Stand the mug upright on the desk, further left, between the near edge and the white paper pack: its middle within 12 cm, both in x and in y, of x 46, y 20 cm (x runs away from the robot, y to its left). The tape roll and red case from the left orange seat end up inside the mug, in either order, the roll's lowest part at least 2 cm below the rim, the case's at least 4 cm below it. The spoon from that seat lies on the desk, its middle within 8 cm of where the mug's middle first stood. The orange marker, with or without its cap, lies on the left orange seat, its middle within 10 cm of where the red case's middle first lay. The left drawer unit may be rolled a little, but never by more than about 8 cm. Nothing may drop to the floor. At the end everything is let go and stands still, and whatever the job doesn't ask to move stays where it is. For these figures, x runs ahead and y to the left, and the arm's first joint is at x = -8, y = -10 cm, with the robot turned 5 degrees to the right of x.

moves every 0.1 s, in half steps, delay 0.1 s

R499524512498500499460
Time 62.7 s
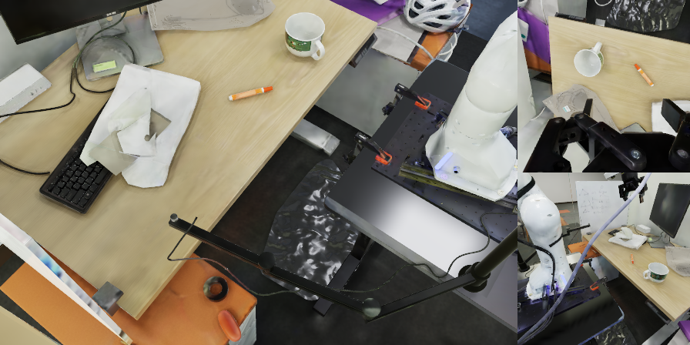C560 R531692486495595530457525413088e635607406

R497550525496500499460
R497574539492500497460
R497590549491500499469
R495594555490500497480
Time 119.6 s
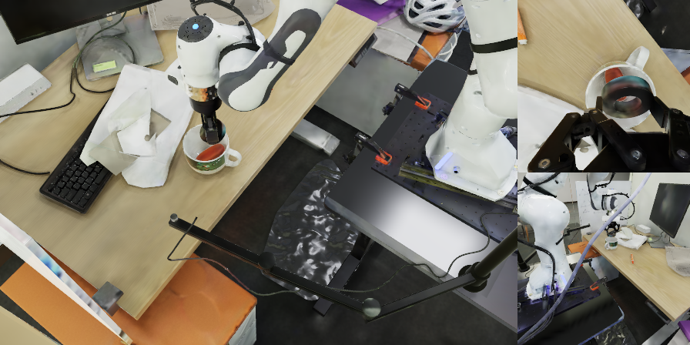C560 R469767433500600502519502402064e563630431

R471506496496506502490
R472504497496506502490
R472504497496506502490
R475506497496504502490
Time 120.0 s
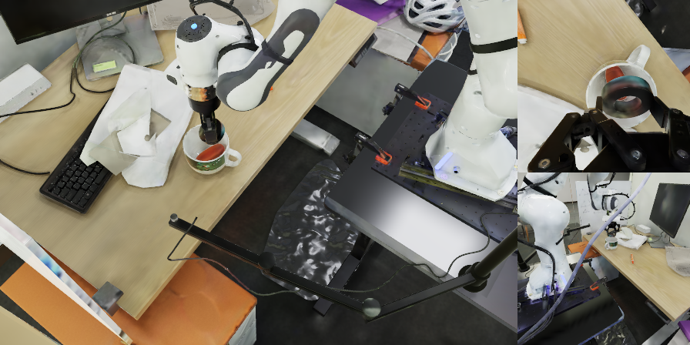C560 R468767433500600501517501402064e562630431

R482506497
R491504496
R496502495
hold
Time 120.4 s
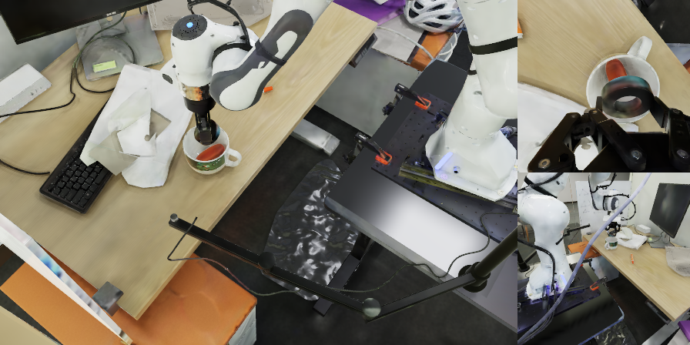C560 R465768433500600500516500401064e561632431

R501496498
R503496502
R503496502
R503498502
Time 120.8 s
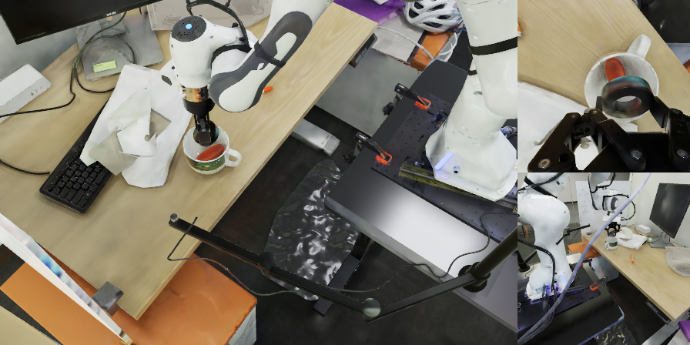C560 R465768432500600500516500401064e561632430

R504498501
R504498501
R504498501
R504498501
R504498501
R504498501
R504498501
R504498501
R504498501
R504498501
R504498501
R503516500
R503536500
R500556500
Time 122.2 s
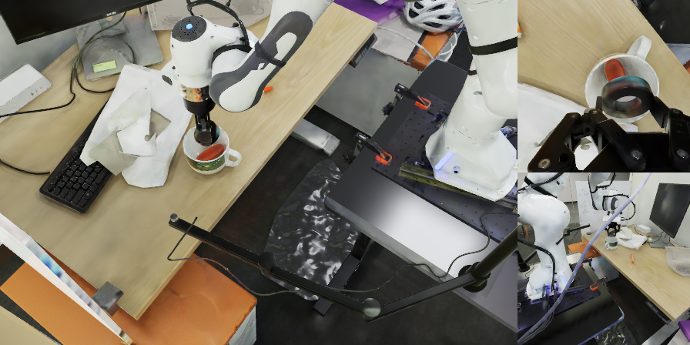C560 R466768432500600500516500401064e560632431

R494568501
R487572501
R483568500
R478554499
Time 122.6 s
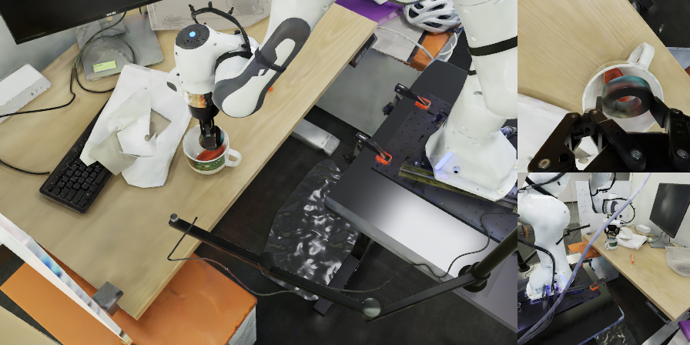C560 R469776432502600499516499401064e558635431

R476546500
R473538500
R473536500504500505490
R473538500504500505490
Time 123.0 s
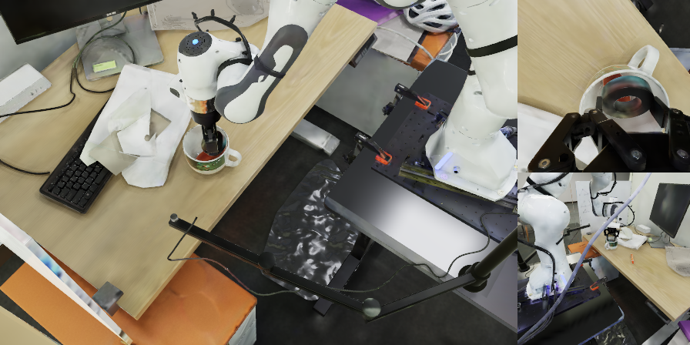C560 R469780432502600498516498401064e557637432

R473538500504500505490
R470540501504500505490
R470534501504500505490
R470530501504500505490
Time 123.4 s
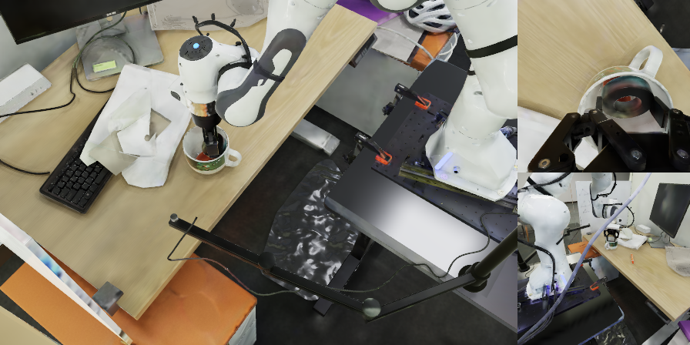C560 R469782432502600499516498401064e556638431

R472524502504500505490
R472520502504500505490
R472518502504500505490
R474518501504500505490
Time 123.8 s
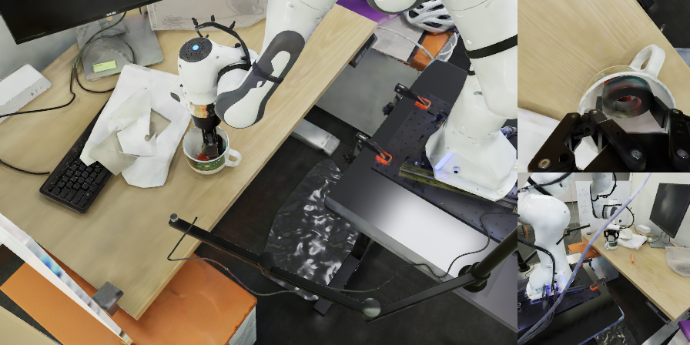C560 R469783432502600499516498401064e555640431

R477518501
R486516500
R490510500
R497502500
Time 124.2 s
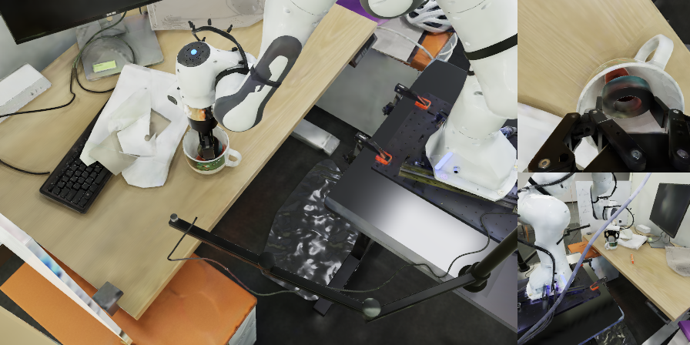C560 R466786432500600500516500401064e553642431

hold
R502494501
R504494501
R504496501
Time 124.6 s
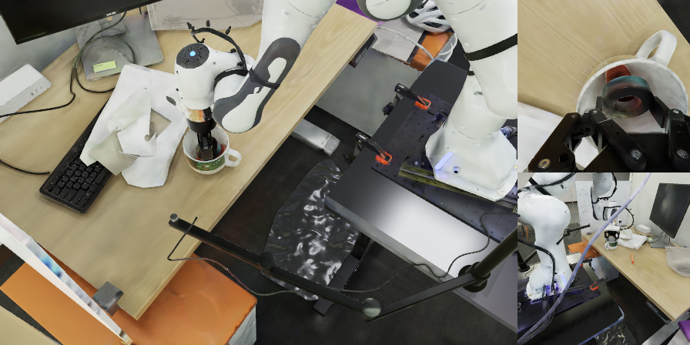C560 R465786432499600500516500401064e553643431

R504496501
R504496501
R506496499
R506496499
R506496499
R506496499
R506496499
R506496499
R506496499
R506498499
R506498499
R504498501
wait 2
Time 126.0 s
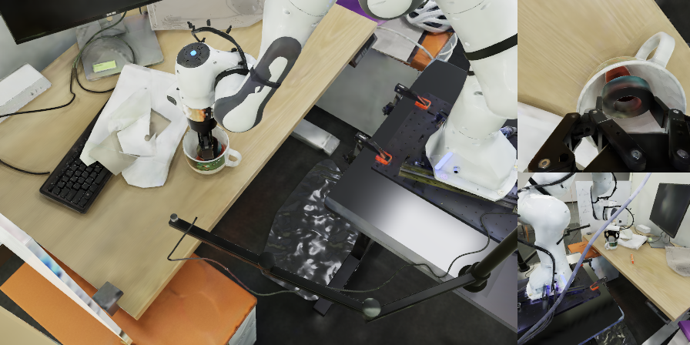C560 R466785432499600500516500401064e553642431

hold
hold
R500502500500500500514
R500502500500500500510
R500502500500500500510
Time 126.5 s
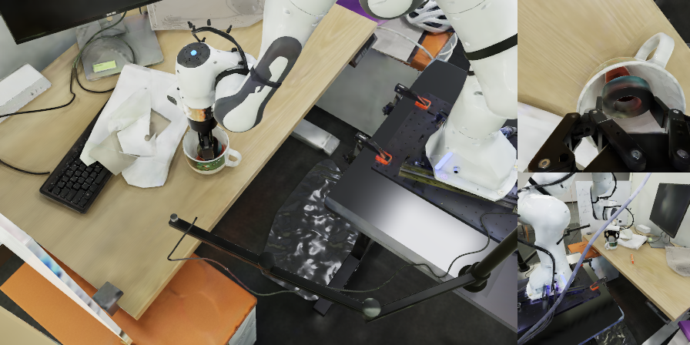C560 R466785432500600500516500401070e553642431

hold
hold
hold
hold
